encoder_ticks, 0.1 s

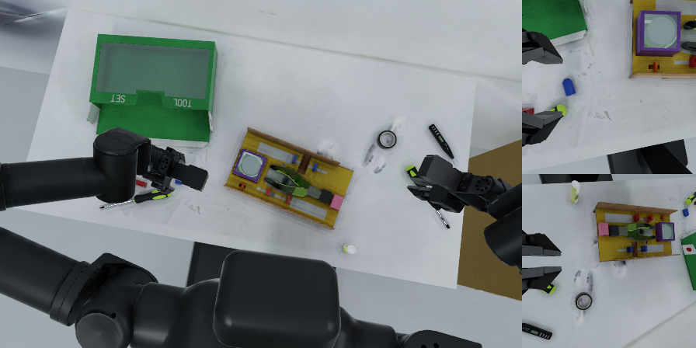R joints -76 -95 88 -134 -38 38 44, 320 -300 207, 12 41 -91, 96 -26 1, 14. L joints 66 105 31 -138 14 42 -40, 259 275 97, -3 -12 -99, -98 19 1, 65. Camera 153 29 1191, 13 3 -99, 17 -98 0
1188,965,3054,527,1611,2480,2553,14,2803,3241,2400,477,2208,2525,1593,65

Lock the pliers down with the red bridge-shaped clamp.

1188,965,3054,527,1611,2480,2553,15,2689,3022,2301,521,1955,2417,1394,65
